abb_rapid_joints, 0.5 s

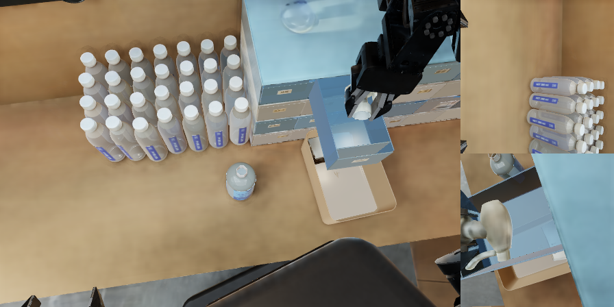R joints 7 -131 0 -120 152 31 -66, 305 -297 355, -15 7 -99, -58 -82 3, 30. L joints 57 12 40 -160 27 49 -29, 258 313 203, 78 -27 -56, -30 -95 3, 107. Camera 165 22 844, 31 -14 -94, -42 -91 0
T_ROB_R: MoveAbsJ [7.5,-131.2,-0.3,-120.4,151.7,30.7,-65.8], vmax, fine, tool0;
T_ROB_R: g_MoveTo 30.3;
T_ROB_L: MoveAbsJ [56.6,11.6,40.5,-159.5,26.6,49.0,-28.6], vmax, fine, tool0;
T_ROB_L: g_MoveTo 106.6;

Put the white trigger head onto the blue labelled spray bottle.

T_ROB_R: MoveAbsJ [-4.3,-130.2,9.9,-126.1,144.9,26.4,-64.6], vmax, fine, tool0;
T_ROB_R: g_MoveTo 0.0;
T_ROB_L: MoveAbsJ [59.2,18.1,36.8,-156.5,29.3,43.4,-25.8], vmax, fine, tool0;
